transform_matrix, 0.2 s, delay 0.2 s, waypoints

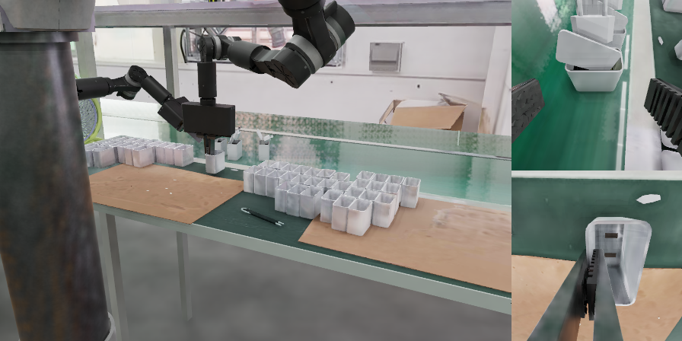R 479 -38 51, 1 1 -100, 3 -100 -1, 2. L 623 75 67, 15 -75 -65, -98 -20 0, 80. Camera -427 -634 366, 85 43 -32, 45 -89 0
right matrix: 1.000 0.031 0.006 0.479 0.031 -1.000 0.006 -0.038 0.006 -0.006 -1.000 0.051; gripper: 0.002
left matrix: 0.127 -0.980 0.153 0.623 -0.634 -0.199 -0.747 0.075 0.763 -0.002 -0.647 0.067; gripper: 0.080

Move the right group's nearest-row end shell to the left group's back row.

right matrix: 1.000 0.026 0.004 0.511 0.026 -1.000 0.014 -0.016 0.004 -0.014 -1.000 0.045; gripper: 0.000
left matrix: 0.133 -0.979 0.151 0.623 -0.630 -0.202 -0.750 0.076 0.765 0.004 -0.644 0.067
